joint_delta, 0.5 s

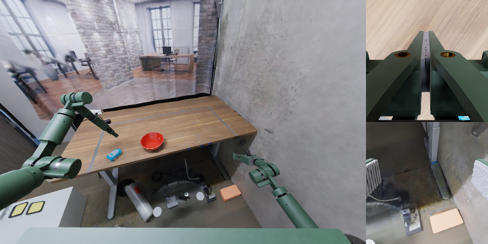R joints 112 -88 73 77 -8 -51 -157, 673 -425 -69, 75 -1 -66, -2 -100 -1, 85. L joints -145 -80 98 -60 -25 97 29, 711 472 94, 28 -20 -94, -57 -82 0, 0. Torso joints 221. Base. Camera 110 1 676, 79 0 -61, 0 -100 0

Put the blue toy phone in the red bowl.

L569498480370515554461582 B500500500
